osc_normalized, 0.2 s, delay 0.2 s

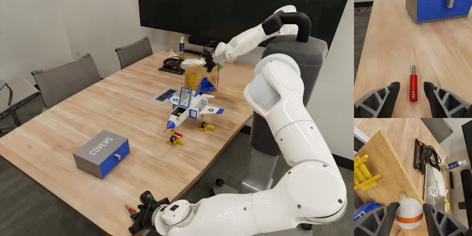R 470 -433 225, 67 -51 -54, 7 -67 73, 33. L 287 488 48, 80 -19 -58, -23 -97 0, 31. Camera -65 823 744, 42 -71 -56, -86 -51 0

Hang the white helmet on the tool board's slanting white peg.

[0.024, -0.022, -0.030, 0.000, 0.000, 0.000, 1.00, 0.000, 0.000, 0.000, 0.000, 0.000, 0.000, 0.25]
